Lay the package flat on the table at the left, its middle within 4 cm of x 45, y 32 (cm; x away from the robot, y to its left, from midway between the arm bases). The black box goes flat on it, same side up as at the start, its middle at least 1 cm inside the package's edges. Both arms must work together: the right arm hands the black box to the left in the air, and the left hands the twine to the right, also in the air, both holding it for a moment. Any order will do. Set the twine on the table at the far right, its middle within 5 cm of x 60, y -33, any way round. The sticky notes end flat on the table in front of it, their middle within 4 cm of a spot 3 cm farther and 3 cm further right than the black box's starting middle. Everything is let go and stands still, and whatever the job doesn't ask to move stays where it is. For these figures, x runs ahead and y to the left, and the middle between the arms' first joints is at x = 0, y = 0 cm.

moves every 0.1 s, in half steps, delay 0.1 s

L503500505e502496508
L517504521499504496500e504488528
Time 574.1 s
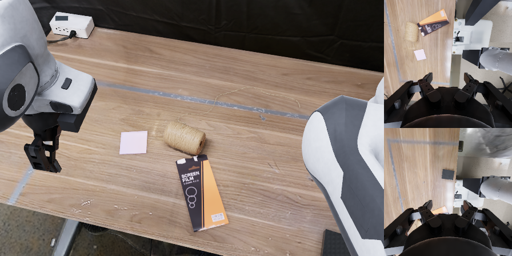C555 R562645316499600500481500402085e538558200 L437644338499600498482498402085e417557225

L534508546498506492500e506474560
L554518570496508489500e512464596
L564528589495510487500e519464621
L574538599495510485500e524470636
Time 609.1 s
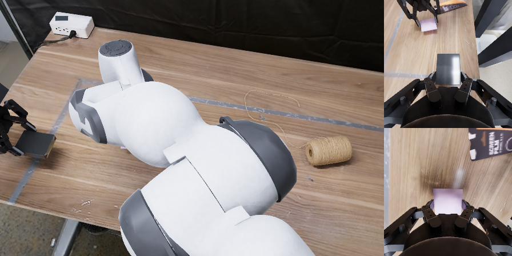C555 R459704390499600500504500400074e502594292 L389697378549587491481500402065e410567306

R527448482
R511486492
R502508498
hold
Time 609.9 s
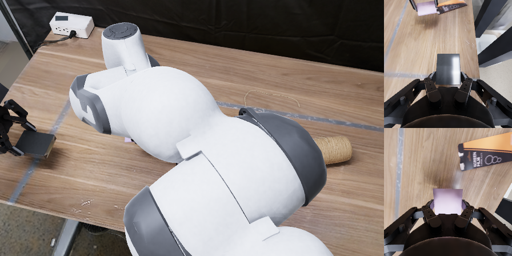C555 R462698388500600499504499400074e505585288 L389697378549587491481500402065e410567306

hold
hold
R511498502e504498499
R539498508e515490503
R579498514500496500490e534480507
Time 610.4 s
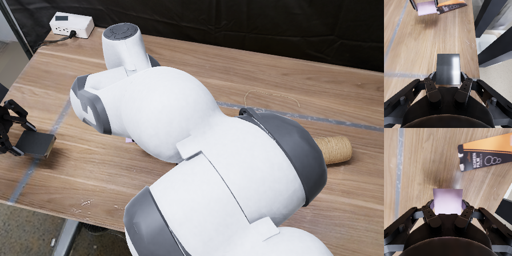C555 R464697388500600500504500400074e507584288 L389697378549587491481500402065e410567306

R620498516498494502490e553470509
R649498510498492502490e569462506
R669496499498490502490e580456500
R685496484499488504490e588452492
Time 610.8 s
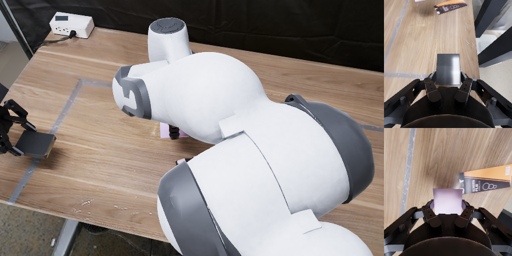C555 R494697391500600499509499400074e519578289 L389697378549587491481500402065e410567306

R697496467499486504490e594448482
R703498447501484504490e596448470
R697498426503482504490e591448456
R687500408503480504490e585450445
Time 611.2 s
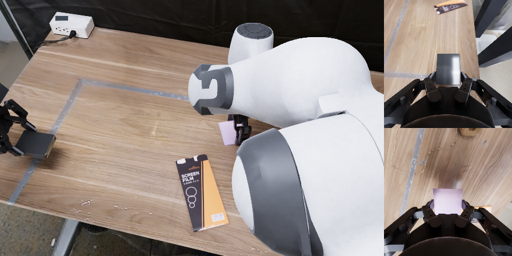C555 R537696381498600498520499402074e537568283 L389697378549587491481500402065e410567306

R675500390502478502490e576452435
R658500379502478502490e565458429
R636502369504478501490e551462422
R615502366504478499490e536466421
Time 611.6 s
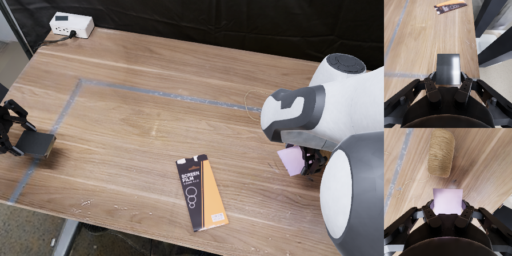C555 R571696356497600499535500406074e550559270 L389697378549587491481500402065e410567306

R595504368502480498490e525472423
R576506376502482498490e512478430
R558506388502482498490e503482438
R542506399502484498490e497486447
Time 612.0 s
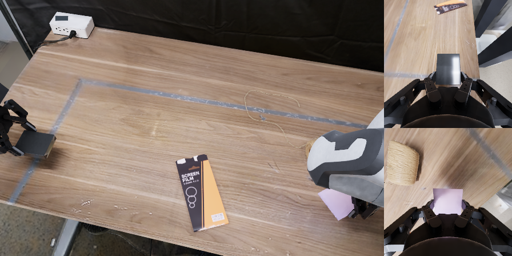C555 R589698330499600499547500412074e554554256 L389697378549587491481500402065e410567306

R528504419502488498490e493490457
R521504443502492498490e494494471
R511504467e497496484
R504502489e497500496
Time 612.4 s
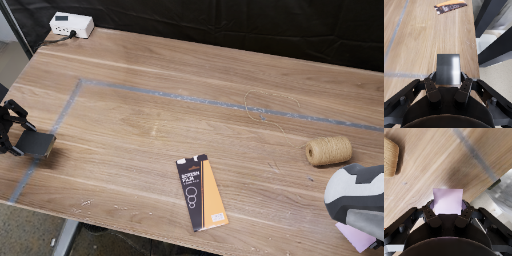C555 R593699316500600500553500415074e554552249 L389697378549587491481500402065e410567306

hold
R501498504
hold
hold
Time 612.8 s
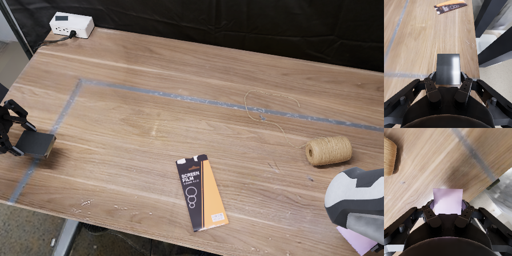C555 R593699316500600500553500415074e553552249 L389697378549587491481500402065e410567306

hold
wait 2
R500512500
R500526500
R500546502
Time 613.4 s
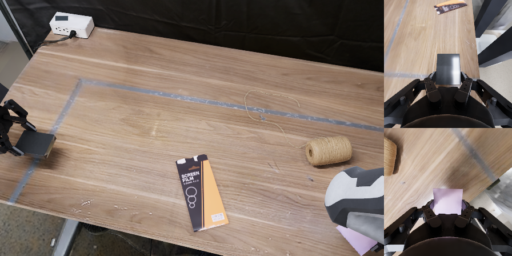C555 R593701316500600500553500415074e555553251 L389697378549587491481500402065e410567306

R502554502
R502552502
R502540502
R501530504
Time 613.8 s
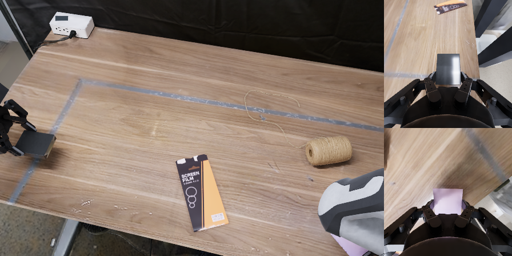C555 R593711316500600500553500415074e560556259 L389697378549587491481500402065e410567306

R500516502
R500516502
R500516502
R500520502
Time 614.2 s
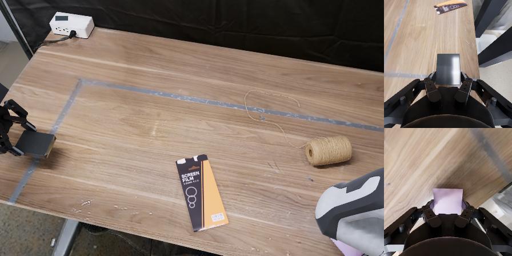C555 R593714316500600500553500415074e562558263 L389697378549587491481500402065e410567306

R500518502
R500514502
R500514502
R500514502
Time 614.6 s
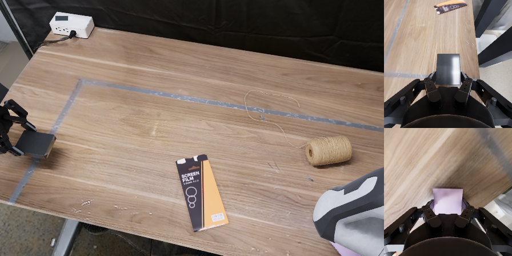C555 R593717316500600500553500415074e564559266 L389697378549587491481500402065e410567306

R500508502
hold
hold
hold
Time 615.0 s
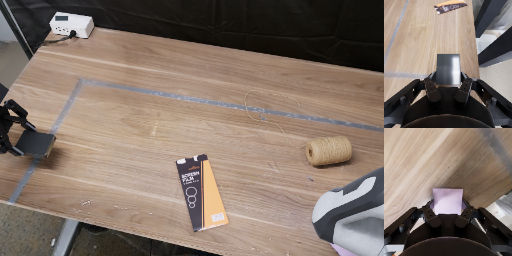C555 R593719316500600500553500415074e565560268 L389697378549587491481500402065e410567306

R500500500500498500514
R500500500500498500511
R500498500500500500511
hold
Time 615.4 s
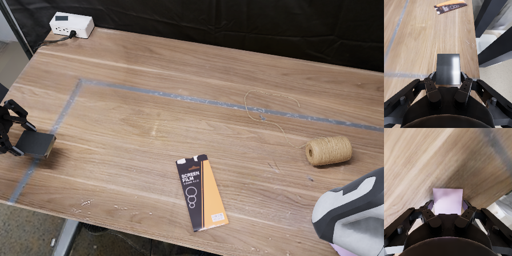C555 R593718317500600500553500415085e564559266 L389697378549587491481500402065e410567306

R495462503
R487428505
R472404512
R460412515
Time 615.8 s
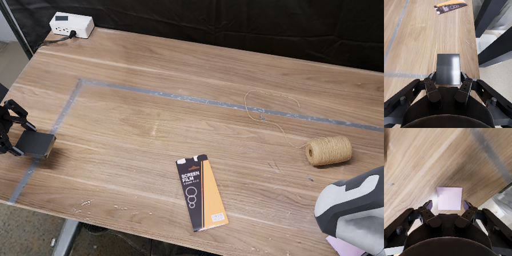C555 R591706318500600500553500415085e559556259 L389697378549587491481500402065e410567306

R473460510
R492490502
R504508497
R502504502
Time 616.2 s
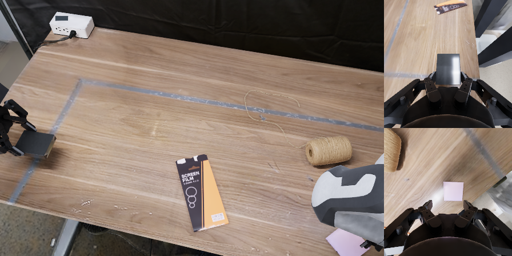C555 R587701319500600500553500415085e553552251 L389697378549587491481500402065e410567306

hold
hold
hold
hold
R498502502500498500500e500500502
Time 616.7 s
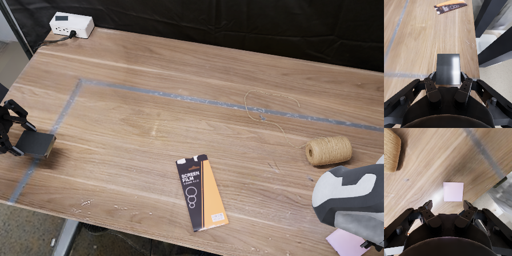C555 R587701320500600500553500415085e554553251 L389697378549587491481500402065e410567306

R497502505500492500500e501500504
R492502510500486500500e501502506
R489500515500478500500e500502508
R484500520500472500500e500502510
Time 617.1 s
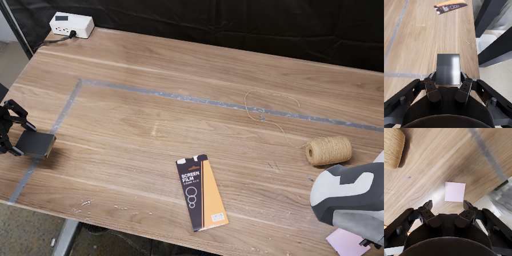C555 R586701321500600500562500421085e554553252 L389697378549587491481500402065e410567306

R481502525500466500500e501504512
R477502527500462500500e499504516
R474502530500456500500e499504516
R470502533500450500500e498504519
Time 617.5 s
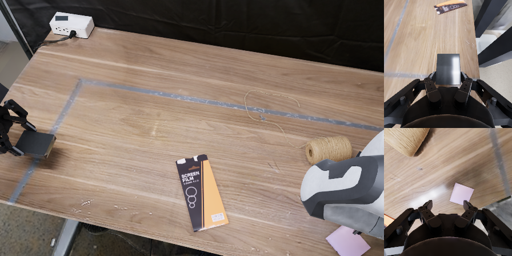C555 R581701327500600500581500442085e553553255 L389697378549587491481500402065e410567306

R466502534498448500500e496506521
R463502536498444500500e494506522
R461502537500440500500e494506522
R459502537500438500500e492506522
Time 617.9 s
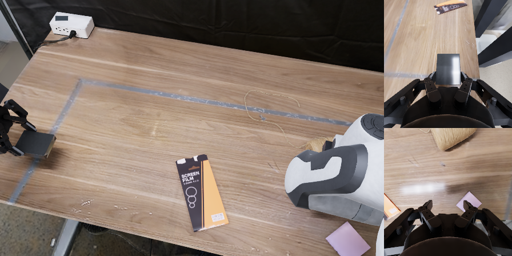C555 R573701335500600500598500481085e552555259 L389697378549587491481500402065e410567306

R454504536500436500500e493508524
R451504539500436500500e491508524
R448504535500434500500e489508525
R446506534498432500500e487508525
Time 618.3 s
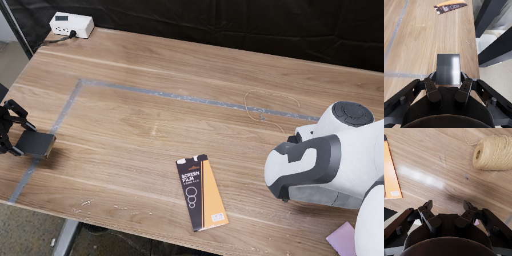C555 R562702342500600500596500530085e550556264 L389697378549587491481500402065e410567306

R443504532498432500500e485508524
R443504532500434500500e485510524
R443504530500436500500e484508522
R442506526500436500500e482510520
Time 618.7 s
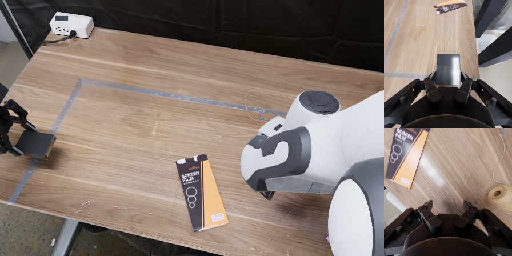C555 R549703349500600500569500572085e547558268 L389697378549587491481500402065e410567306

R442506525500436500500e482510522
R443506522500440500500e481510518
R446506517500444500500e483508516
R448506517500446500500e481508516
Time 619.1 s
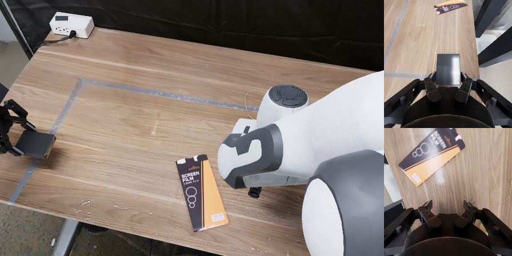C555 R537704353500600500530500595085e543560272 L389697378549587491481500402065e410567306

R450504515500450500500e482508514
R456504513498454500500e484508512
R459504511498458500500e486508511
R465504507500464500500e486506509
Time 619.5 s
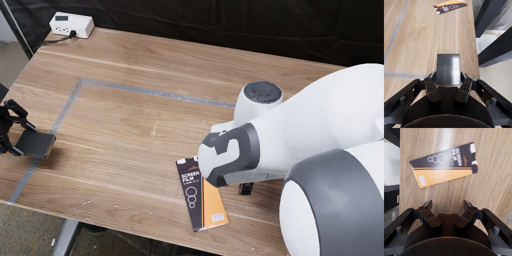C555 R527705356500600500495500600085e539561274 L389697378549587491481500402065e410567306

R469502507500472500500e489504506
R477502505500478500500e491504504
R485502505500484500500e493504506
R492502502500490500500e496502503
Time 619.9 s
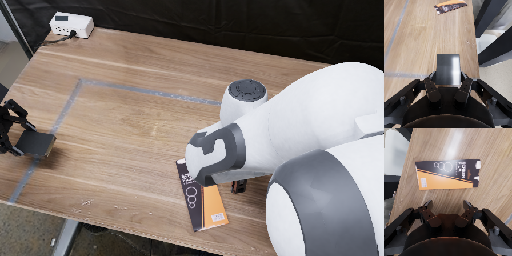C555 R521706357500600500478500598085e537562276 L389697378549587491481500402065e410567306

Re498500500
hold
hold
hold
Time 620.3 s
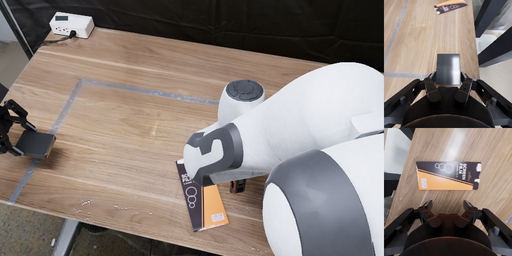C555 R521706357500600500476500597085e537563277 L389697378549587491481500402065e410567306

hold
R502518502
R503534504
R503558505
R501566506
R490548502
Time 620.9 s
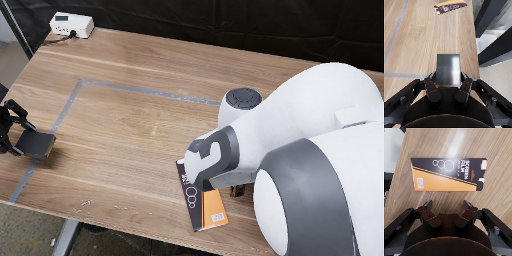C555 R521716357500600499476501597085e536566281 L389697378549587491481500402065e410567306

R482526500
R463504489500508500500
R453500481500516500500
R441500474500526500500
